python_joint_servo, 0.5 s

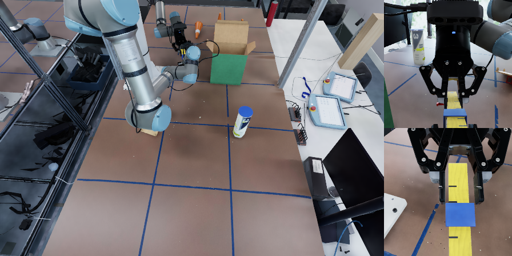R joints 26 -60 95 -42 128 -18, 302 -3 132, -21 62 -76, 94 33 0, 23. L joints -11 -101 -100 -179 -82 -12, 281 72 171, 29 -87 -40, -95 -32 2, 41. Camera 421 -1128 995, -4 57 -82, 100 7 0
right.servo_j([0.461, -1.052, 1.657, -0.730, 2.227, -0.321])
right.gripper.move(0.023)
left.servo_j([-0.190, -1.765, -1.747, -3.129, -1.434, -0.214])
left.gripper.move(0.041)

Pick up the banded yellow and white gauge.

right.servo_j([0.461, -1.051, 1.657, -0.730, 2.226, -0.321])
right.gripper.move(0.000)
left.servo_j([-0.182, -1.764, -1.739, -3.152, -1.424, -0.212])
left.gripper.move(0.000)
